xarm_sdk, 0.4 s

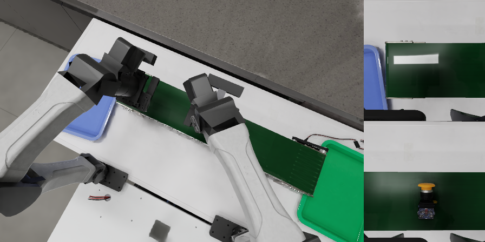R 271 -23 156, 32 -3 -95, -4 -100 2, 73. L 264 209 170, 33 -2 -94, -4 -100 0, 74. Camera 144 -12 755, 20 11 -97, 40 -92 -2
right.set_servo_cartesian([271.1, -22.6, 155.6, 178.8, -18.5, -1.8])
right.set_gripper_position(844)
left.set_servo_cartesian([264.0, 209.0, 170.5, 179.8, -19.5, -2.4])
left.set_gripper_position(850)

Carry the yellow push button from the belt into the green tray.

right.set_servo_cartesian([288.1, -24.6, 97.4, 179.0, -18.9, -1.9])
left.set_servo_cartesian([265.1, 209.1, 170.9, 179.9, -19.5, -2.3])
